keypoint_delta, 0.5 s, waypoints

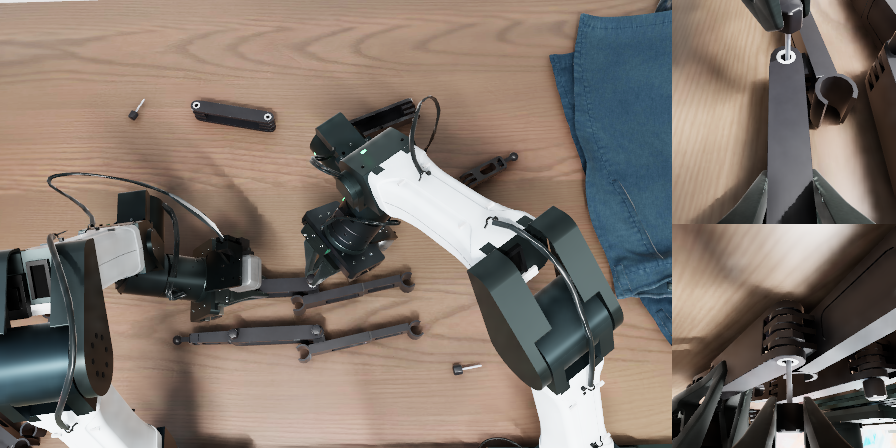R -46 842 229, -47 80 -37, 61 0 -79, 13. L -127 882 223, 81 59 3, 4 0 -100, 19. Camera 907, -2 94 34, 100 2 0

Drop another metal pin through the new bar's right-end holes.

R500506503503500496497500503 L499500501501499507502500491
